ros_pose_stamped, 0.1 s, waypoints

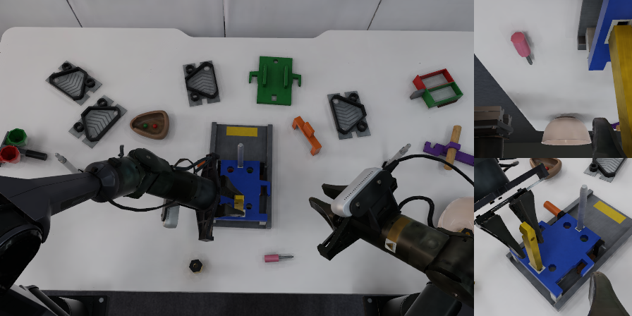R 180 -143 250, 56 58 -59, 68 -73 -5, 26. L 203 0 125, -6 -70 -71, 100 -6 -2, 27. Camera -1 1 858, 38 0 -92, -1 -100 0
right_pose: {position: {x: 0.1797, y: -0.1432, z: 0.2504}, orientation: {x: -0.834, y: -0.317, z: -0.411, w: 0.189}}
right_gripper: {position: 0.0259}
left_pose: {position: {x: 0.2035, y: -0.0002, z: 0.1252}, orientation: {x: 0.670, y: 0.637, z: -0.285, w: 0.254}}
left_gripper: {position: 0.0266}

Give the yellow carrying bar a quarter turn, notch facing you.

right_pose: {position: {x: 0.1797, y: -0.1432, z: 0.2505}, orientation: {x: -0.835, y: -0.314, z: -0.410, w: 0.190}}
left_pose: {position: {x: 0.2069, y: 0.0025, z: 0.1272}, orientation: {x: 0.665, y: 0.638, z: -0.285, w: 0.262}}
left_gripper: {position: 0.0267}
